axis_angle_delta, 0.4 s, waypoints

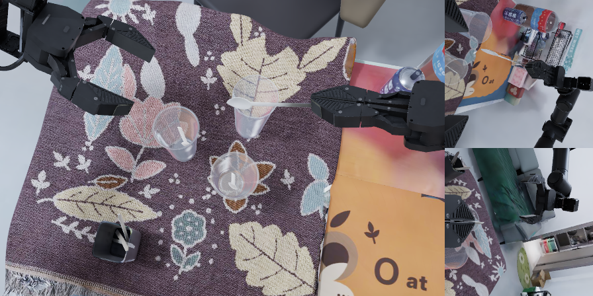R 449 -98 336, 8 94 -33, 94 -18 -29, 1. L 426 149 344, -15 -92 -37, -91 -1 40, 108. Camera 206 3 923, 24 5 -97, 19 -98 0

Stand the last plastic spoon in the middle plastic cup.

right position: 1.1 1.5 1.6; rotation: -0.97 -0.24 -0.05 18.1; gripper: 0.0
left position: 0.0 0.1 -0.1; rotation: -0.08 0.08 0.99 0.3; gripper: 10.7
